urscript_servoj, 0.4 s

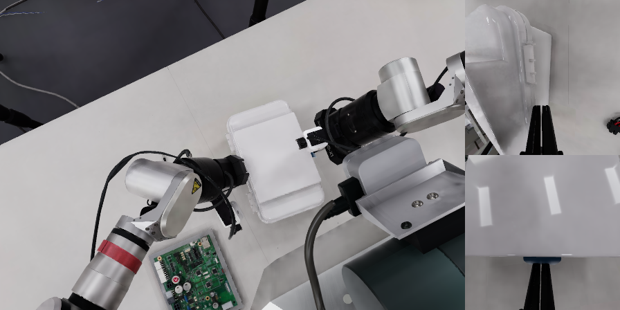R joints -57 -68 95 -107 128 -15 78, 219 -154 92, 7 49 -87, 99 -14 0, 0. L joints -37 38 -51 -94 -118 -54 57, 248 45 93, -6 -52 -85, 12 84 -53, 0. Camera 146 102 933, 17 -9 -98, -46 -89 0
servoj([-0.9877, -1.1812, 1.6532, -1.8724, 2.2301, -0.2665, 1.3577]) # right
rq_move(255) # right
servoj([-0.6453, 0.6675, -0.8914, -1.6434, -2.0540, -0.9382, 0.9907]) # left
rq_move(255) # left

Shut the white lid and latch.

servoj([-1.0283, -1.1367, 1.6749, -1.8334, 2.1833, -0.2584, 1.3297]) # right
servoj([-0.6350, 0.6544, -0.8890, -1.6705, -2.1030, -0.9407, 0.9100]) # left
rq_move(253) # left
